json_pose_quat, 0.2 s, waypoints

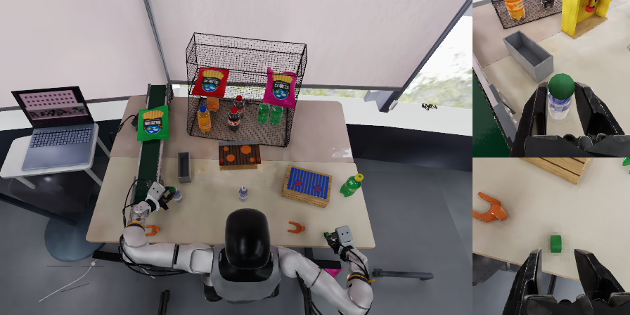R 119 -361 56, 64 15 -76, 24 -97 1, 34. L 296 287 122, 73 -51 -45, -59 -81 -4, 26. Camera -146 44 1126, 51 -2 -86, -1 -100 2
{"right": {"position": [0.119, -0.361, 0.056], "rotation": [0.037, -0.931, -0.113, -0.346], "gripper": 0.034}, "left": {"position": [0.296, 0.287, 0.122], "rotation": [0.148, 0.807, -0.273, 0.502], "gripper": 0.026}}

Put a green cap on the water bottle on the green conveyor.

{"right": {"position": [0.119, -0.361, 0.055], "rotation": [0.038, -0.931, -0.112, -0.346], "gripper": 0.035}, "left": {"position": [0.302, 0.281, 0.120], "rotation": [0.135, 0.836, -0.282, 0.452], "gripper": 0.000}}
